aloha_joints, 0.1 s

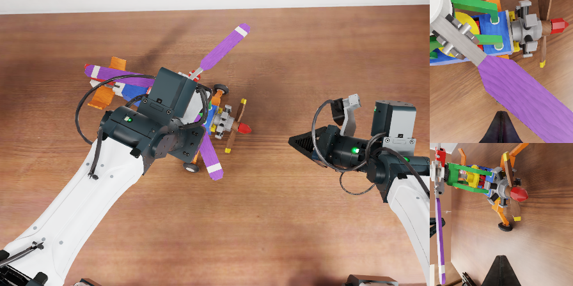R joints -5 75 42 -23 -52 26, 301 -140 173, 42 76 -49, 0 -54 -84, 0. L joints -29 87 73 -51 0 0, 318 74 184, 37 -20 -91, -48 -88 0, 0. Camera 24 20 904, 36 0 -93, -3 -100 -1
[-0.505, 1.519, 1.270, -0.883, -0.007, 0.006, 0.00, -0.090, 1.300, 0.737, -0.393, -0.914, 0.458, 0.00]

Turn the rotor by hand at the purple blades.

[-0.545, 1.592, 1.332, -0.875, -0.018, -0.010, 0.00, -0.090, 1.300, 0.737, -0.393, -0.914, 0.458, 0.00]
